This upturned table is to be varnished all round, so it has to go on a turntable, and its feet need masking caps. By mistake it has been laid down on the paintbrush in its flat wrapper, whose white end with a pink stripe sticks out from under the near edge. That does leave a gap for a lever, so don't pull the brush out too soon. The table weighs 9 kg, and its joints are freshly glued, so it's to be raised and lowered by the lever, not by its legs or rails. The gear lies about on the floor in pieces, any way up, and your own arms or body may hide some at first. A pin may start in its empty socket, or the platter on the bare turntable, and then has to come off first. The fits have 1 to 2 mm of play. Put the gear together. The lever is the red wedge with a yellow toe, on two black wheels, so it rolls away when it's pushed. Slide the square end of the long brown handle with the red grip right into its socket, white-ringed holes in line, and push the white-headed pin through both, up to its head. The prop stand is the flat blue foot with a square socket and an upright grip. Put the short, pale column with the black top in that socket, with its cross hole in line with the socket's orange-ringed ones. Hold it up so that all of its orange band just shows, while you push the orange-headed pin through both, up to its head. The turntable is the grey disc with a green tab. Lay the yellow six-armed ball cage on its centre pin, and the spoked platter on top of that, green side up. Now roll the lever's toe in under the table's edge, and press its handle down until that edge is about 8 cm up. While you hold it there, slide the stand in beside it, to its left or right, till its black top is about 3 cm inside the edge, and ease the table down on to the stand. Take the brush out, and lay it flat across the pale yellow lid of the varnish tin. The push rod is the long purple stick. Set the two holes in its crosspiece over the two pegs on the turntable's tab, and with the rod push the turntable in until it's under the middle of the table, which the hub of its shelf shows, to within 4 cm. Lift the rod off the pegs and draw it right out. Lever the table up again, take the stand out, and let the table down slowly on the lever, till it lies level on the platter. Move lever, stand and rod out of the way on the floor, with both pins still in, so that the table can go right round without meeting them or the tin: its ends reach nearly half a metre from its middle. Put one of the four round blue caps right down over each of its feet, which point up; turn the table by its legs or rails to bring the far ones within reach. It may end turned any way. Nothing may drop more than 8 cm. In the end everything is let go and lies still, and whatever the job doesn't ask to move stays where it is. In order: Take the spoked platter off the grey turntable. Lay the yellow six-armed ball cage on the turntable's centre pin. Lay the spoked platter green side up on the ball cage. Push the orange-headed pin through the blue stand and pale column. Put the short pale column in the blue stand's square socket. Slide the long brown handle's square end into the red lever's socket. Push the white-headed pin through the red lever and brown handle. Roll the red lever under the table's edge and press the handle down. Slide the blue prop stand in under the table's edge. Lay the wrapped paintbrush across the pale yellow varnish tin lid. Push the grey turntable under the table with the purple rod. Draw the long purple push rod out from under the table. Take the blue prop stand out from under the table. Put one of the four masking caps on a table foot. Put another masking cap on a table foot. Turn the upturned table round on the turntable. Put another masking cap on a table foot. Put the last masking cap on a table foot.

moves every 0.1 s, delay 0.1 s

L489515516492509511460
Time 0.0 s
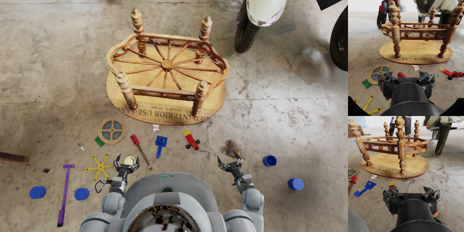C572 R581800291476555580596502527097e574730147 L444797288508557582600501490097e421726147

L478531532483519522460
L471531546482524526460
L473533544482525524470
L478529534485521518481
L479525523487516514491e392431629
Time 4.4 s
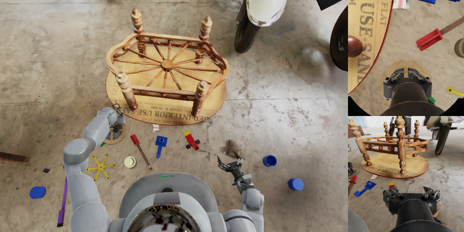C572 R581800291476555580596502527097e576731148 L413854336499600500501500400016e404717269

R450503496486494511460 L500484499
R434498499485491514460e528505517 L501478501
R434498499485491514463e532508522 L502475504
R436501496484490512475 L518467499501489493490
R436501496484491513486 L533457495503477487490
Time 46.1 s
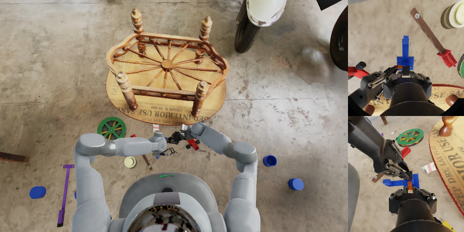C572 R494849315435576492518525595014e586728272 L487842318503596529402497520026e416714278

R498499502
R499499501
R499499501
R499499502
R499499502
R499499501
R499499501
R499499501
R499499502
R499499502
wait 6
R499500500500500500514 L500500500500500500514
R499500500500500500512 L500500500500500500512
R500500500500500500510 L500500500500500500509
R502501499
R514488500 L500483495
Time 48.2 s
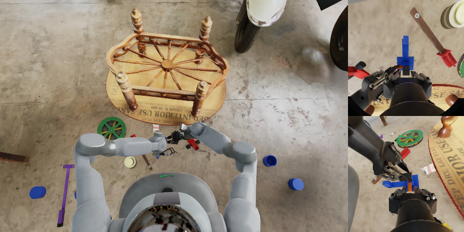C572 R493849315435575492518525595025e587727272 L487842318503596529402497520036e414713278

R526474502 L499466490
R534475504505493497540 L491468485496495498505
R533482502510486495540 L484479482491489497505
R529494497517475493531 L468500477485480497500
R528503495523468491512e510482506 L461512475481474495500
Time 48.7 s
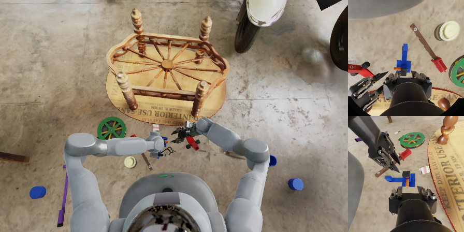C572 R505838318440580492500509600063e595718274 L481832309503599517400502505040e406709275

R527507495523465490500e505484507 L453521473479470495500
R525506495521464490500 L451522474479470496500
R527506498520463490500 L453521475479470496500e479512474
R526506496518461489500 L452521475479470496500e482513474
R526507494516460489500 L467514486487482498500
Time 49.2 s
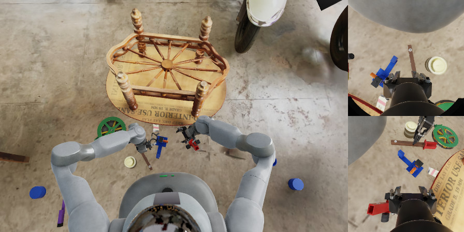C572 R517840319461592495438478575065e596709279 L460842294513597480412502452040e395712266

R524506496515460489500e495489508 L484506499497494501500
R526507495513460488500e494491507 L501499502
R524506496511460488500
R524505499509459488500
R526506497508458488500
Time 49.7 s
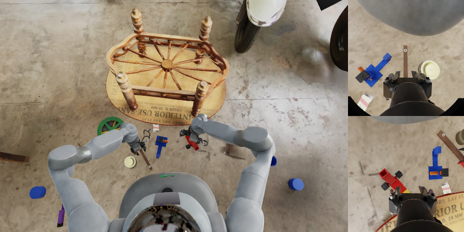C572 R528842320483599497402484508065e592702285 L456843294513597478415500448040e393714263

R527506497506458487500e486490510
R527506496505458487500e484490510
R515504498503476492500
R508503496500493496500
R505503497
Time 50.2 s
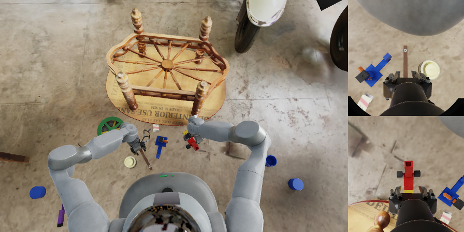C572 R536843320499600500410499457065e586697289 L456843294513597478415500448040e393714263

R505502498
R506502499
R505502498
R505502498
R505502498
R505502498
R506502499
R504502499
R503501499
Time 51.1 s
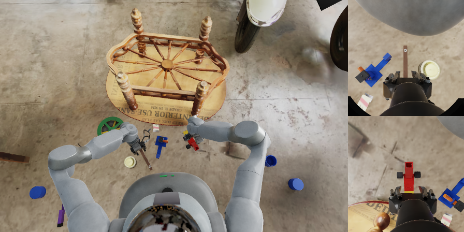C572 R536843319500600500410500457065e585698289 L456843294513597478415500448040e394714263

R503501500
R503501500
R503501500
R502501500
R502501500
R502501500
R502501499
R502501499
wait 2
R503516498500499500500 L503515497
R504532496 L505530493
R503531496 L506531491
R500521500 L502523492
R498512504 L500513497
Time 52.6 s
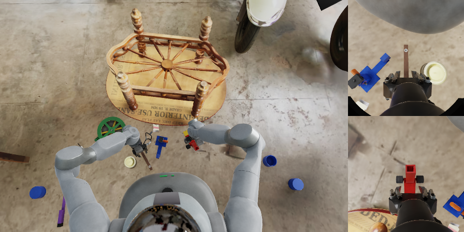C572 R538854318500600499410500456065e582704288 L458853292513597478415500448040e398718263

R499508502 L501509497
R499504501500499501469 L501506497499500499469
R499502501501499501469 L501504498499500499469
R499501500500500500477 L500502499500500500478
R500501499500500499491e496499502 L501501499500500500493
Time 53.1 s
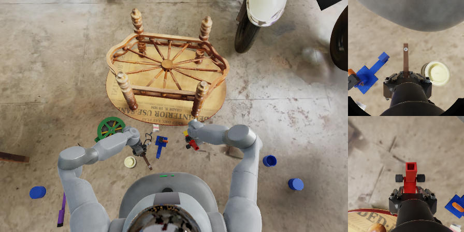C572 R537856318499600500411499455044e580706288 L457855292513597478415500448018e399720263

R500501499500500500491 L501501499500500500493
R500501499500500500491 L501501499500500500493
L501501498
L501501498
L501501498
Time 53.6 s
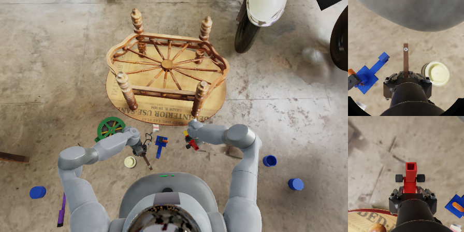C572 R537856318499600500410499456044e581704288 L458855292513597478415500447018e399720263

L501501498
L501501498
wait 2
R500483499
R500465499499501501490
R497462499495509508490
R495470498491516514490
R498479495488522518490
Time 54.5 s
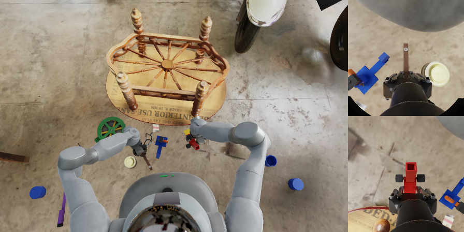C572 R536845316490599493407488466044e589699287 L458855292513597478415500447018e399720263

R498482497487526519490
R499485499487529519490
R500487497487530519490
R500489496487531519490e527507480
R500490496488532517490e526508478
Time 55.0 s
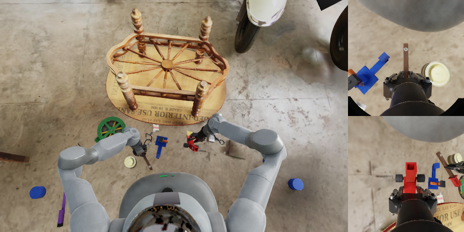C572 R534838312450585485414453520044e604701277 L458855292513597478415500447018e399720263

R501493494488534515490
R500494491487536514490
R498494491487537512490
R497494491487538511490
R496495489487539508490 L502482501500501499490
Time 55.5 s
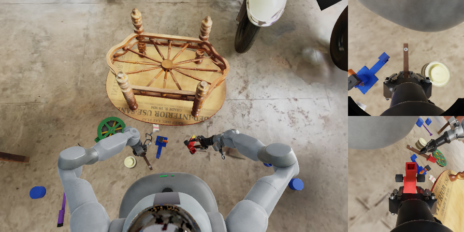C572 R535837308430571509458449575044e616705264 L458855292513597478415500447018e397719263

R495496488486539506490 L503462502501502498490
R493495488486538503490e520506467 L515456514508508489490
R492495490486537501490e516508469 L529461523513513481490
R491494491485536499490 L538468523517516477490
R490495493485535497490 L541470527520517475490
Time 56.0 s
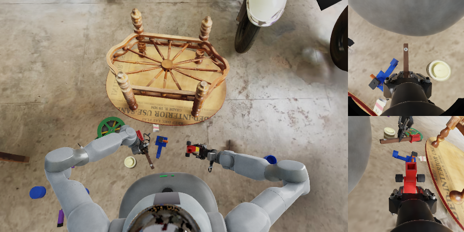C572 R537840301447578534521473594044e624709250 L468839297532594489410527465018e390713260

R489498491484532495490 L542470528522517476490
R488500490483530493490 L541472526523516477490
R485502493483528492490e483526503 L541472525525515478490
R484504495482526491490e476529508 L538473527527514480490
R485508496481524490490 L537474528529511482490
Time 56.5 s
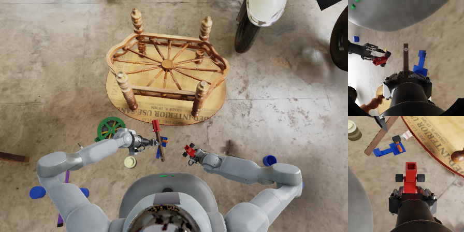C572 R537844293481595525567494574044e618717251 L491825309569572511427567514018e387714256

R486510498481522490490 L538474529530510482490e510519495
R488512500484517492490 L541474526531509483490e515524496
R492514502487512492490e462496544 L538474530532506484490
R498516501493507494490e472496530 L534479525529503487490
R498515503498502497490 L530486521526502489490
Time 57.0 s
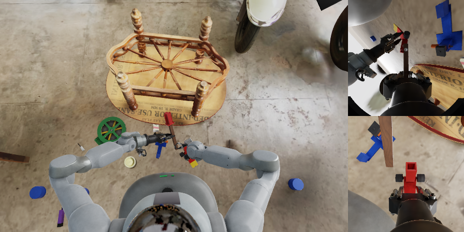C572 R534851290499600501585500552044e604722264 L512812321589535530454564561018e393723254

R499514500 L518502508514501494490
R498514500 L508515499504499499490
R498508501e491495511 L500511500
R498502502e494492511 L499503502
L499498505
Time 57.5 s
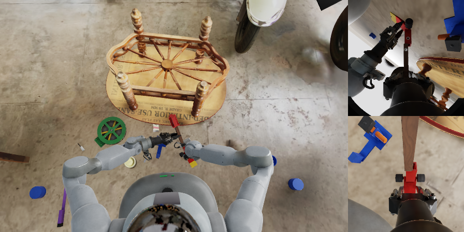C572 R534856291500600500586500552044e600722268 L518814320591526532458559569018e401730254

L498498506
L498498506
L498498506
L499498505
L499498505
L499497505
L499497505
L499498504
L499498504
L499497504
L499498504
L499498504
L499498504
L499498504
L499497504
L499498504
L499498503
L499499502
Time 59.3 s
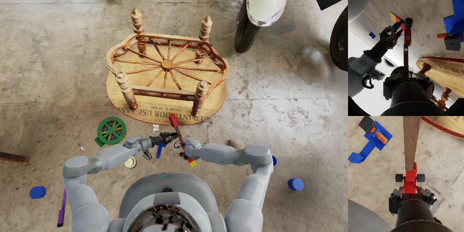C572 R534856291500600501586500552044e599722269 L517814321591527533458559569018e401730255

L499499502
L499499502
L499499502
L500499502
L502501504501501500490
L504504506501502500490
L504503505
L501503502
L500503499
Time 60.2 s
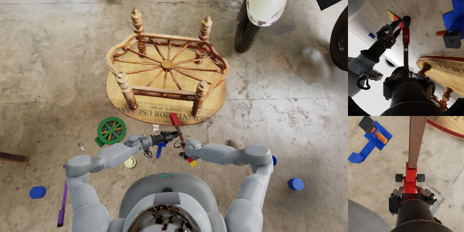C572 R534856291500600500586500552044e599722269 L518815323591526532459558570018e403731256

L502503497
L502503496
L503505494
L503508493
L504509492
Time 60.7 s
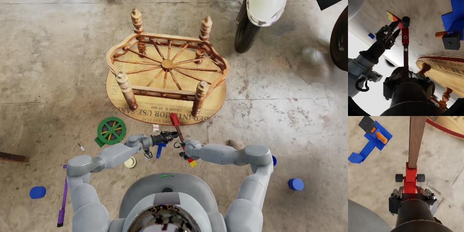C572 R534856291500600500586500552044e599722269 L519816323591526532459557571018e404732256

L505511491
L505514489
L504516487
L504519485498502502490
L503522482497502502490
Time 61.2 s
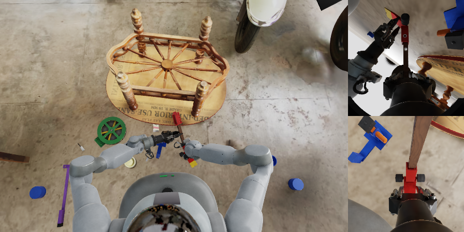C572 R534856291500600500586500552044e599722269 L521816324591523534459557572018e406733256

L500500500500500500490
L500500500
L501503497
L500502498
L500502498
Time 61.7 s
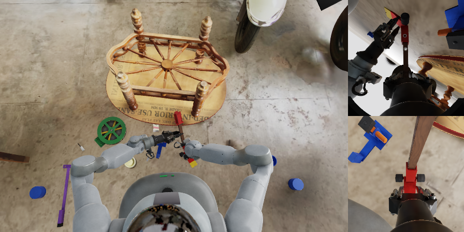C572 R534856291500600500586500552044e599722269 L521817324591523533460557572018e407733256

L497501497500499500490
L495499496500497500490
L496501495
L499503495
L501504496
L500505496
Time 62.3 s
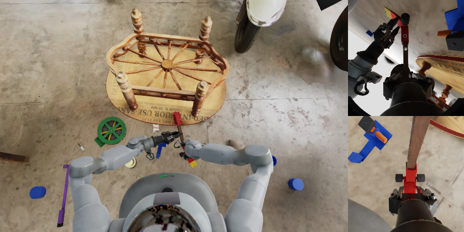C572 R534856291500600500586500552044e599722269 L520816323590523536458556571018e406734254

L501507494
L502510492
L502512491
L502513491
L502512492
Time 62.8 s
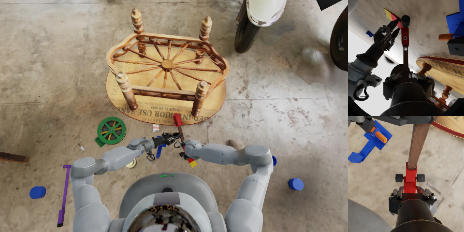C572 R534856291500600500586500552044e599722269 L522819322591522536458556571018e407735254

L502512492
L502512491
L502515490
L503517488
L500500500500500500490
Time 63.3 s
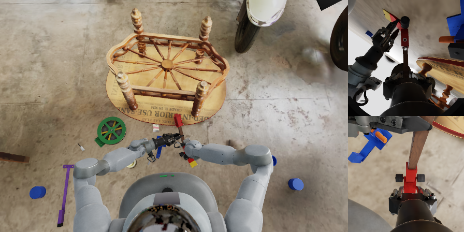C572 R534856290500600500586500551044e599722269 L522820322591520537458555572019e409736253

L500500500
L500502498
L500503498
L500503498
L500503498
L501503498
L501503498
L501505496
L502507495
L503509494
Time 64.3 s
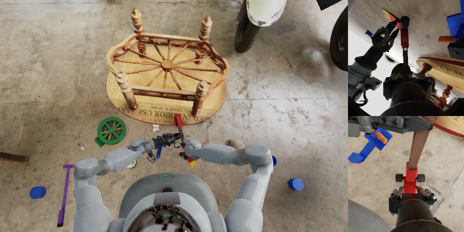C572 R534856291500600500586500551044e599722269 L522820322591520537458555572018e409737254

L503511491496501501490
L501511486493503502490
L500511482494506503490
L500512480497506502490
L500515480498504502490
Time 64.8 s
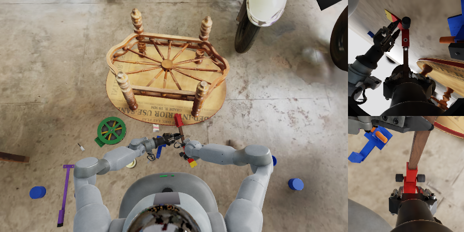C572 R534856290500600500586500552044e599722269 L522820321592521534460558571018e409736254

L502517481498502502490
L503519480497502502490
L503521478496502504490
L503521476493503505490
L502520475493503505490
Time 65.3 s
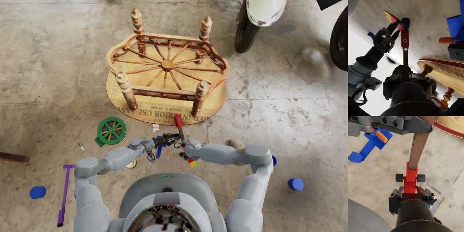C572 R534856290500600500585500552044e599722269 L522820321591522534460558571018e409736254

L502519476495503504490
L502519477496503503490
R499500501 L501519477496504503490
R499500501 L501519477496504503490
R498500502 L501519477496503503490
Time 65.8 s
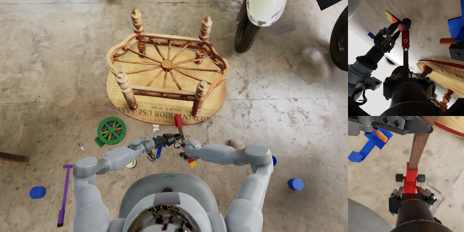C572 R534856290501600500585500552044e599722269 L523820321591523534459558571018e409736254

R498500502 L501519477496503503490
R499500502 L501519477496503503490
R499500502 L502521476496503503490
R498500501 L503523474496503503490
R498500501 L503525473496503503490
R499500502 L503526470494504503490
R499499502 L501526466492504504490
R498499502 L500525463492504504490
R498500503 L500526462494504504490
